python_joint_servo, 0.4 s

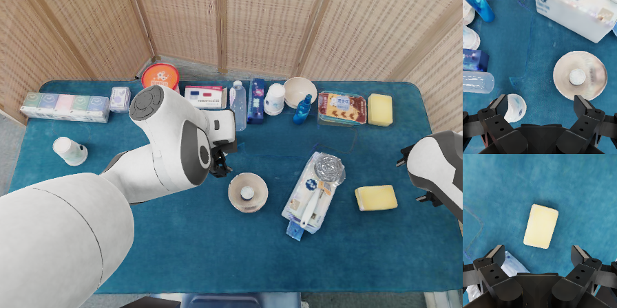R joints -17 1 -1 -133 0 134 1, 486 -405 192, 0 0 -100, -90 -45 1, 85. L joints -26 3 9 -138 -41 150 52, 506 61 171, 14 -38 -92, -98 -19 -7, 85. Camera 243 21 854, 36 4 -93, 13 -99 1
right.servo_j([-0.295, 0.020, -0.013, -2.320, -0.002, 2.338, 0.017])
right.gripper.move(0.085)
left.servo_j([-0.458, 0.059, 0.162, -2.412, -0.717, 2.618, 0.915])
left.gripper.move(0.085)

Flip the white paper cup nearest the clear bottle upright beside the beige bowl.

left.servo_j([-0.346, 0.118, 0.204, -2.362, -1.171, 2.512, 1.293])
